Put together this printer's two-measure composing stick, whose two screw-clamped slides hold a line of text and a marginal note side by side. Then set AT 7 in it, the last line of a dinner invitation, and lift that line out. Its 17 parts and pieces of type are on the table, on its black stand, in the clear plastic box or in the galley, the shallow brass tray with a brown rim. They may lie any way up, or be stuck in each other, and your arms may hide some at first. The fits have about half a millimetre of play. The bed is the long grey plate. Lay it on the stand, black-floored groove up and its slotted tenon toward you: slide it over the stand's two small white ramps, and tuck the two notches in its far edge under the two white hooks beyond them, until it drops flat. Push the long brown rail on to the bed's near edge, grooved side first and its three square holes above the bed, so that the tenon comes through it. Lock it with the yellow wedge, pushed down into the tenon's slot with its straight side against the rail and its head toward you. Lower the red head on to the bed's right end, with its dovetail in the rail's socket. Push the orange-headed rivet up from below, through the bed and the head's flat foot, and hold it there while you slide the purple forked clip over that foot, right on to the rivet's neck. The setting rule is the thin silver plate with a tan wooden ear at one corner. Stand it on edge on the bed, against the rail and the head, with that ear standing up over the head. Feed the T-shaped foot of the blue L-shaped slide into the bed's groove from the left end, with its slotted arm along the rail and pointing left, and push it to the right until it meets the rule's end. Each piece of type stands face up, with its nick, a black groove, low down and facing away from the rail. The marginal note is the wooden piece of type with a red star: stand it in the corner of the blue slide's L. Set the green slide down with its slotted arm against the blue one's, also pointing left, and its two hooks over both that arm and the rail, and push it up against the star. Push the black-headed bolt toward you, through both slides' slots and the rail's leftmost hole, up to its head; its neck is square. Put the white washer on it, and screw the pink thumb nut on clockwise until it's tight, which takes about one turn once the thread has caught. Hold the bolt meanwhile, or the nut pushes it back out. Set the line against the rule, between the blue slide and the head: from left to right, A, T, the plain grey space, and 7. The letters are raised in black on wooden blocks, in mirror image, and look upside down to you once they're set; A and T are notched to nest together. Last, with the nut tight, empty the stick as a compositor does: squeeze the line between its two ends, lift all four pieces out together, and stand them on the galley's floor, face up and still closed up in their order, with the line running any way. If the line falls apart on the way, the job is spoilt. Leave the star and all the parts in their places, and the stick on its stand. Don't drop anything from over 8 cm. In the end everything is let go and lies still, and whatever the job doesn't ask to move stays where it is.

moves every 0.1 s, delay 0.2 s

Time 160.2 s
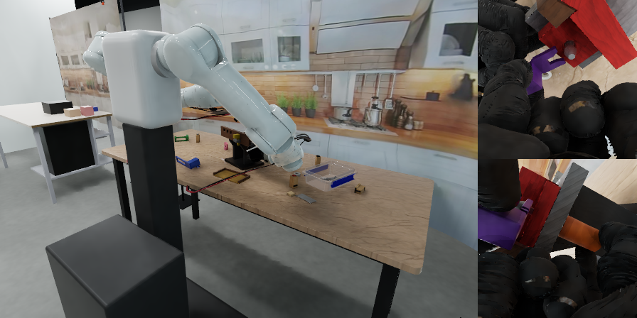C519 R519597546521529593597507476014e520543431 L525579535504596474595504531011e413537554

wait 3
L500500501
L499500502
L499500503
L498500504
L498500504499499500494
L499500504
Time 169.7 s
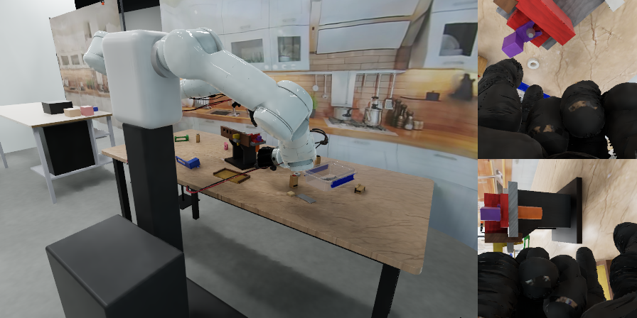C519 R530601514526571566585516449031e524525408 L522565544504596471595505530021e412532560

R513502481486507509500
R513502481485507509500
R515502482485508508500
R515501483486508508500
R515501482486508509500
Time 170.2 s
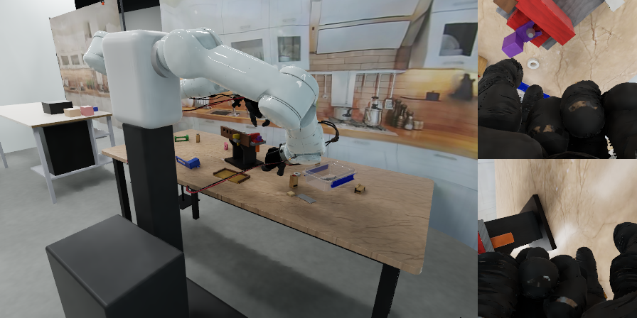C519 R537603503520590539573512433031e526518406 L522565544504596471595505530021e412532560

R517502481486508509500
R518502481487508507500
R517501484489507506500
R514500488492505505500
R512500491494504504500
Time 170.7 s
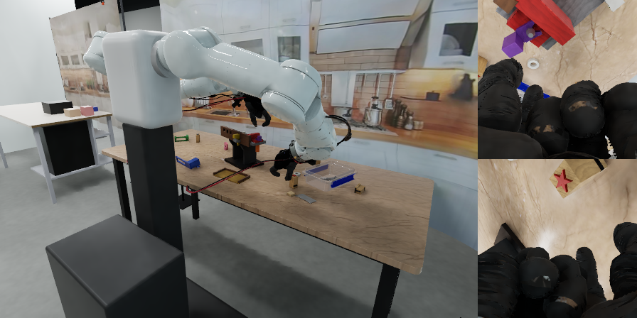C519 R543605492508599512562504422031e528515406 L522565544504596471595505530021e412532560

R508501492496503503500
R507501494497503502500
R505502494497502502500
R504501495497502502500
R504502496497502502500
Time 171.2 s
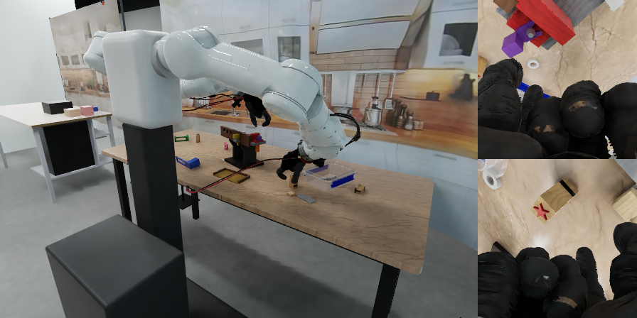C519 R548605487503600503557500418031e528515407 L522565544504596471595505530021e412532560

R504501496498502502500
R504501496498501502500
R502501497
hold
hold
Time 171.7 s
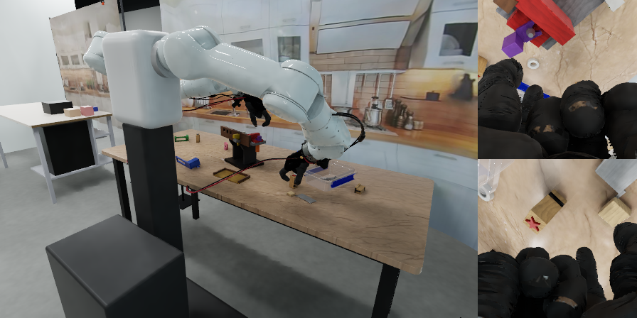C519 R550606485501600499555499417031e528516407 L522565544504596471595505530021e412532560

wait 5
R499511501500501500500
R498519501
R497518500
R499514500500501500500
R500513500
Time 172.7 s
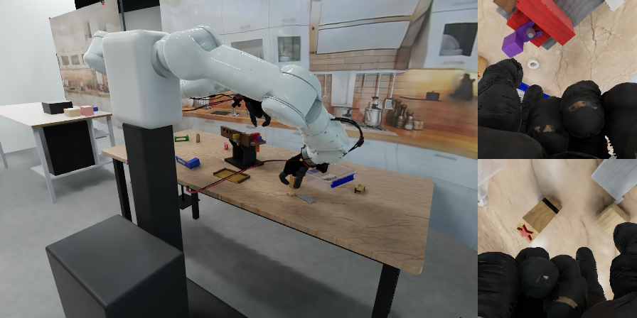C519 R549612486500600499555499416031e528519409 L522565544504596471595505530021e412532560

R499511499
R499509500
R500508500
R500507500
R500506500
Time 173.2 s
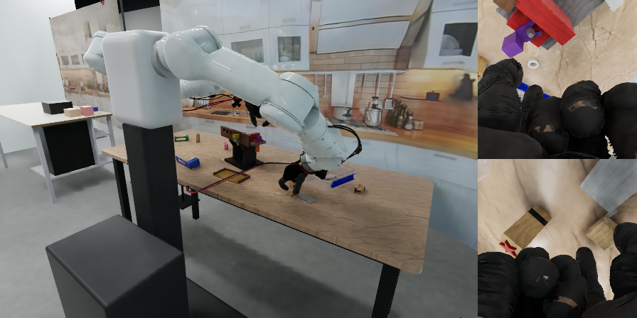C519 R549617486500600499554499416031e527522411 L522565544504596471595505530021e412532560

R500506500
R500504500500501499493
R500502500500501499493
R500503500500500500492
R500503501500500500494
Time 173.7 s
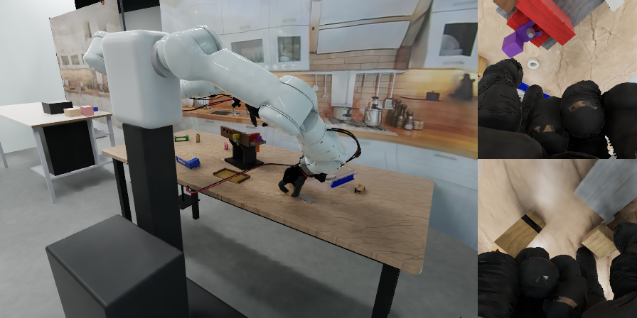C519 R549618485501600499554499416028e527524411 L522565544504596471595505530021e412532560

R500503502500500499478
R499503502500500499480
R500503502500500499481
R500503502500500499481
R499502502500500499481
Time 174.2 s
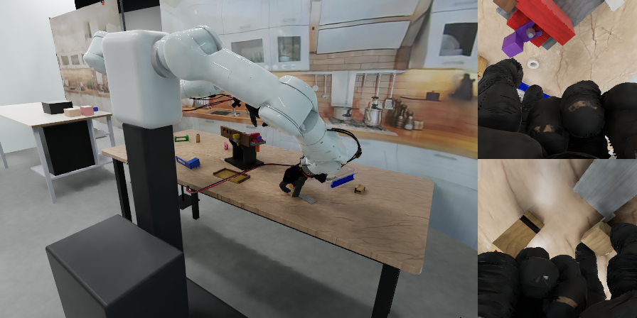C519 R549618485500600499554499416024e527523411 L522565544504596471595505530021e412532560

R500502502
R500503502
R500503502
R500502502
R499502502
R499503502
R500503502
R500502502
R500502502
R500503502
R499503502
R499502502
R500502502
R500494501
R500485501
R500479500
R501478499
R500487499
R501496498
hold
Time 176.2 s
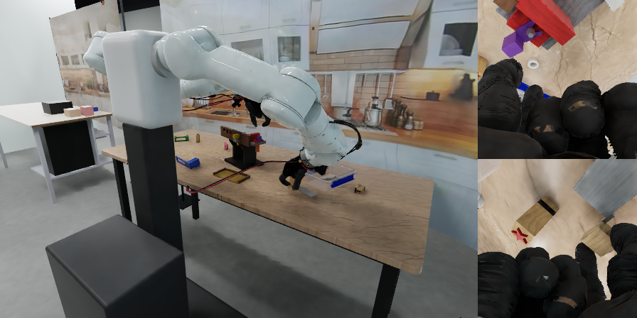C519 R549610486501600500554499416024e528518408 L522565544504596471595505530021e411532560

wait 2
R493493507500502500490 L495486502496500498500
R486486515501503501490 L490472504492499497500
R481482518503502501490 L488466508491498496500
R489490510 L493480506495499497500
R483484516502503501490 L491475505492498496500
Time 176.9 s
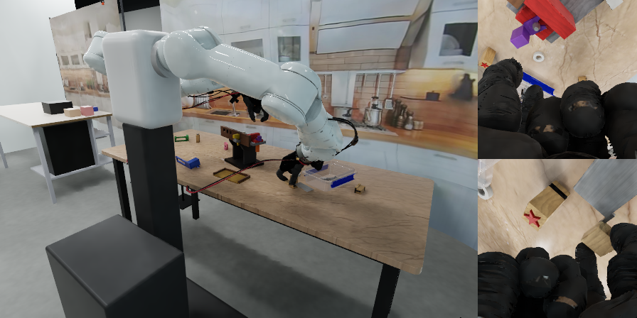C519 R544606491500600501550501414023e528515406 L519556545507592461595505530021e408532562

R474474528504507502490 L486463502486498494500
R465468534506507502490 L485455508485496492500
R464470532506508502490 L485457509484495492500
R464470532506508502490 L486458510484495492500
R465469532506508502490 L486458511484495492500
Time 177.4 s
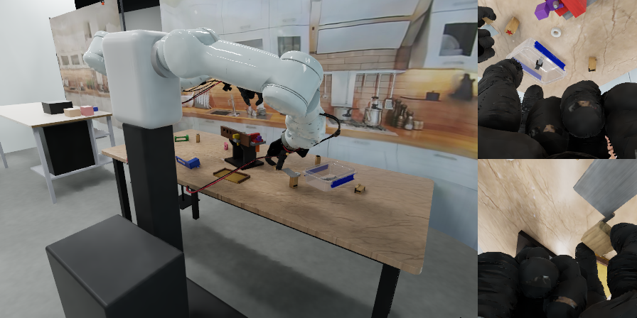C519 R532594505497600509538510408023e528511404 L514537546519579442594502534021e401532564

R465468533507509502490 L485458513484494492500
R464468534508510503490 L484459514485493492500
R463468534508510503490 L484460516485493493500
R463468535508510503490 L484460517485493493500
R463466536509510504490 L484461520485493493500
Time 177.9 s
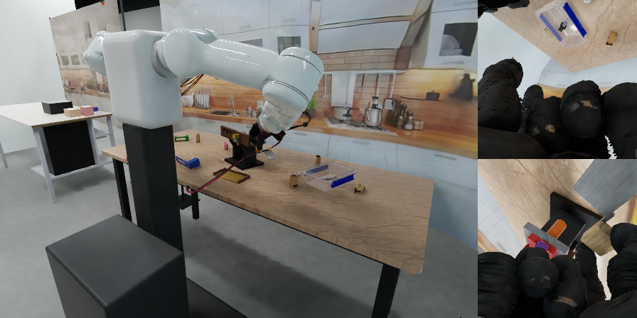C519 R515579521497598521519521404023e527513404 L506515552536555424590500543021e395535564

R463465536509510504490 L483462521485492493500
R463465536509510503490 L483463524485491493500
R462465537509509504490e482554529 L482464524485491493500
R461465537509509504490e479555537 L481466526485491493500
R462464537509510504490 L480467527486491494500
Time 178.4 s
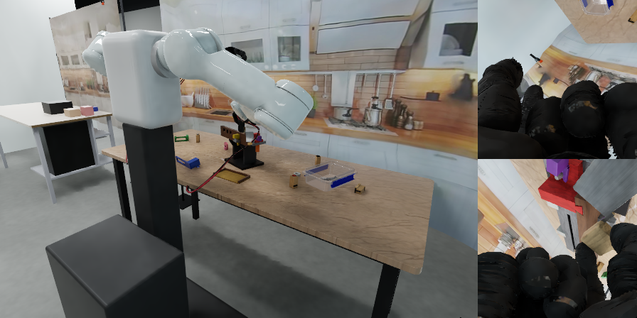C519 R497561541499593536496536407023e521533416 L497493564554523419583503556021e391537563

R460464536508508504490 L479470528486490494500
R460464537508507504490 L478471529485490494500
R466469532506506503490 L481479525487491496500
R471476526505504503490 L484484520490492497500
R475478524505504502490 L485486517491494497500
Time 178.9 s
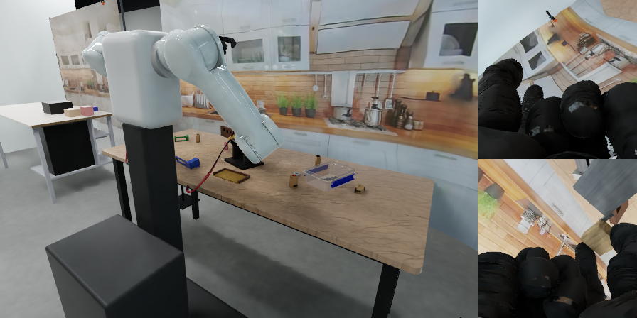C519 R482547556502589545481545413023e511551436 L487479577567500426574511567021e389538562

R484486515502502501490 L490491511495496498500
R483486515502501502490 L488491515493494498500
R482483520502503501490 L482488521488492498500
R483485516502502501490 L485490517491493498500
R491492507 L484493517491493498500
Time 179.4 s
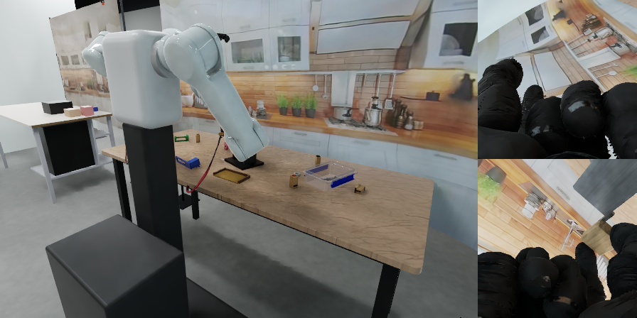C519 R473539566503587549474548416023e504555452 L480473586575485436566520572021e388540561

R498499502 L479494521487491498500
L485495515492493499500
L485499512492493499500
L479502517487491500500
L475508518485489501500
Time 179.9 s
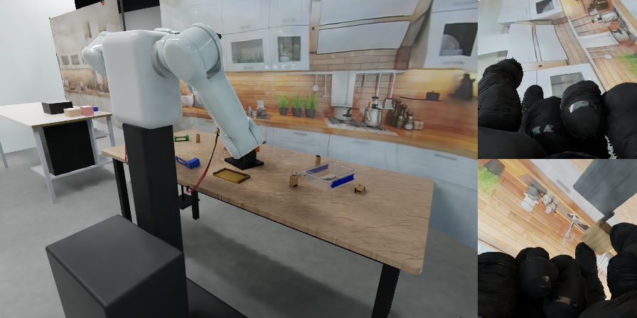C519 R471537567502586550474549417023e501556458 L472471595582473450556531576021e383541560

L476512515486489502500
L476530514483487507500e406477499
L475540512480485510500e415478490
L478549504480486512500e430483484
L481552496482489512500e445488480
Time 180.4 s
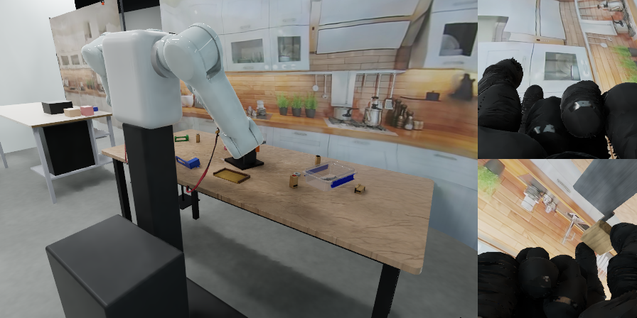C519 R471537568502586550474549417023e501556458 L462474600588463470546548575021e364538559

L486544493488493510500e464494482
L492536489492495508500
L495533486492496507500
L496534483492498507500e480497486
L497522490496499505500e479489492
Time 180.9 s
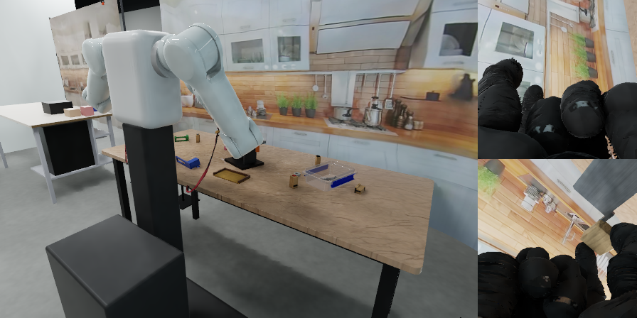C519 R471537568503586550474549417023e501556458 L456494597596473490527570566021e346536552

L498522489497499505500
L498528484495499506500
L499533479494499506500e479489489
L500521487496499504500e478480495
L500524486497500506500
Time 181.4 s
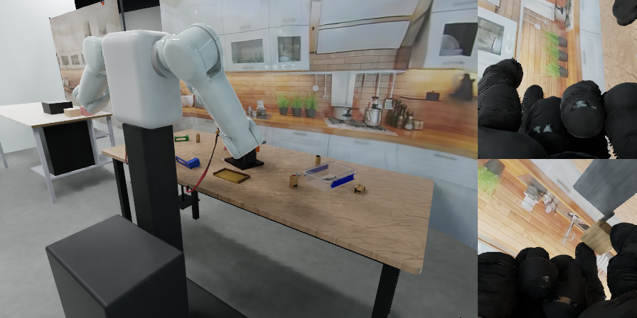C519 R471537568503586550474549417023e501556458 L454506590598479496519578559021e339534547

L500528483497500506500
L501532478495500506500e484485493
L501521486496500503500e483477499
L501523485498501505500
L501528482497501506500
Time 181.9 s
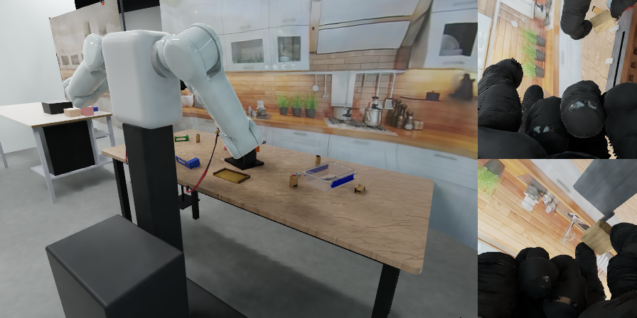C519 R471537568503586550474549417023e501556458 L455518583599487498512583554021e332528544

L502530478496501505500
L501520485498501503500e493486501
L502516487498501502500e493484504
L502518489499501503500
L503517488499501503500
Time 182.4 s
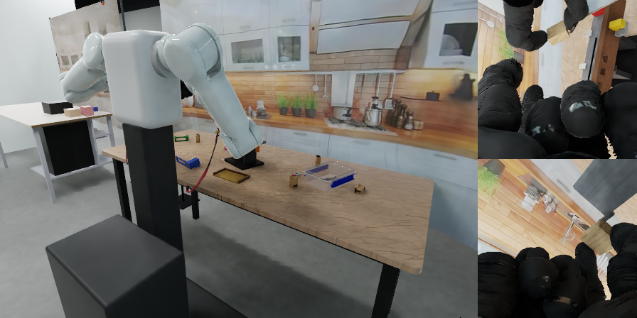C519 R471537568503586550474549417023e501556458 L455529576600493498507586551021e328523543

L502513490
L502509492499501501500
L501508494
L501506494
L502506494499500501500
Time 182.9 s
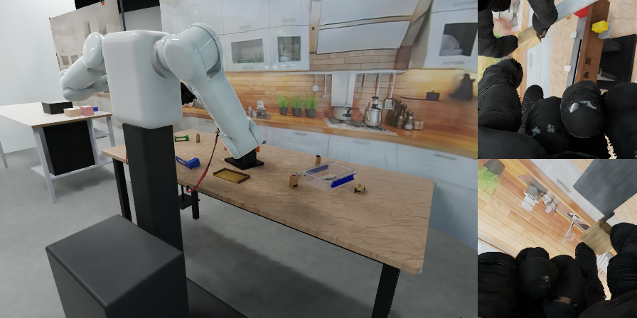C519 R471537568503586550474549417023e501556458 L456535573600496497505587550021e328522544

L501507494
L501505494
L501503495
L500502496
L500500497
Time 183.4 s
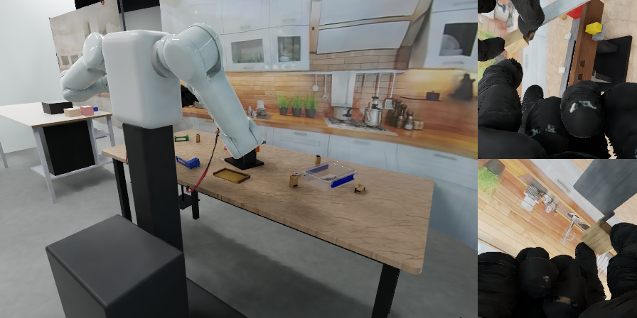C519 R471537568503586550474549417023e501556458 L457538571600497497504587549021e328523544

L500500497
L500500498
L500500498
L500499498
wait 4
L511499499501500501500
L520499499502500502500
L521496500503501501500
L518495500
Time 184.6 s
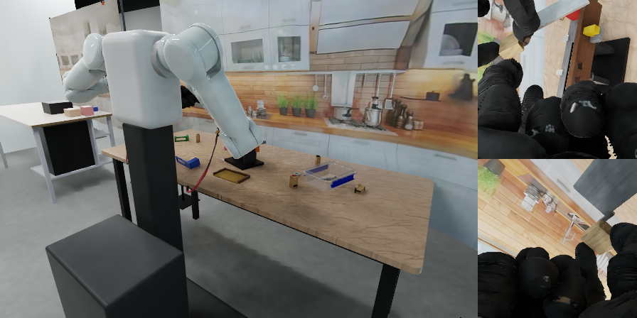C519 R471537568503586550474549417023e501556458 L460539570600499497502587549021e332525546

L515496500502500499500
L513497501
L508498501
L506499501e507499507
L507500501e507498508
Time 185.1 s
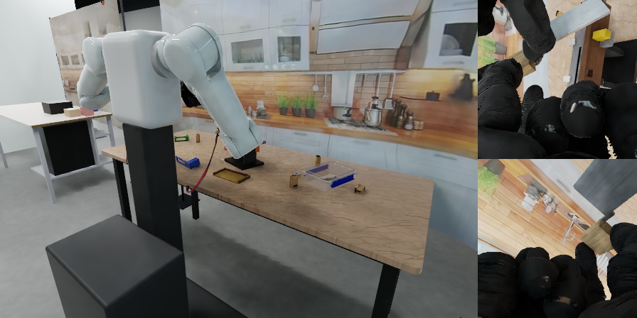C519 R471537568503586550474549417023e501556458 L467537570600499496503586552021e341532551

L507500501
L505499501
L505499501
L505500501
L504500501
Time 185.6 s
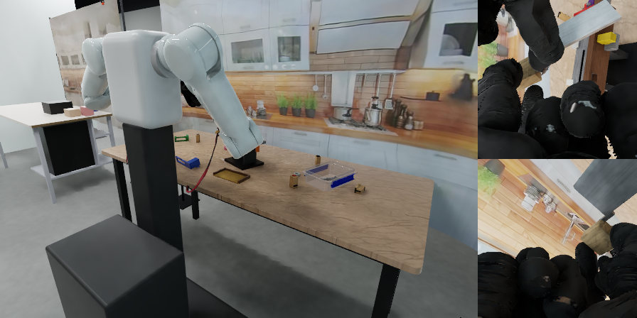C519 R471537568503586550474549417023e501556458 L470537570600499496503585552021e343532553

Le501496504
Le500495504
L499500502
hold
hold
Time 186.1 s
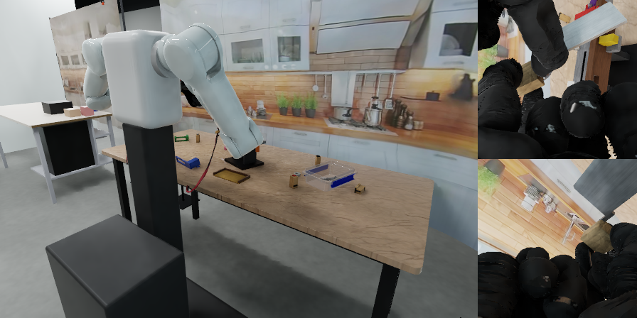C519 R471537568503586550474549417023e501556458 L471537570600499496503585552021e345532554

hold
hold
hold
hold
L500500500500500501491
L500500500500500501491
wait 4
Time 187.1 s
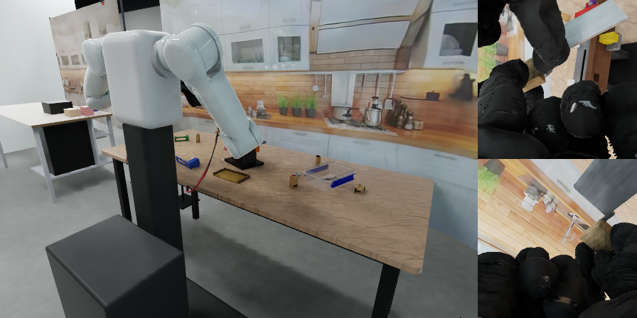C519 R471537568503586550474549417023e501556458 L471537570600499496503585552015e345532554

L500500500500500500495
L500500500500500500495
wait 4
L500500500500500500495
L500500500500500500495
hold
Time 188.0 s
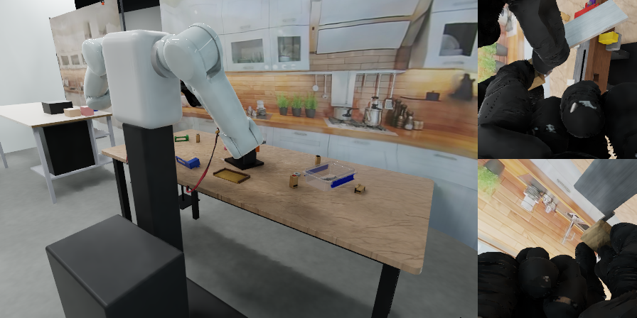C519 R471537568502586550474549417023e501556458 L471537570600499496502585552009e345532554

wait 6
L500500500500500500514
L500500500500500500512
L500500500500500500505
hold
hold
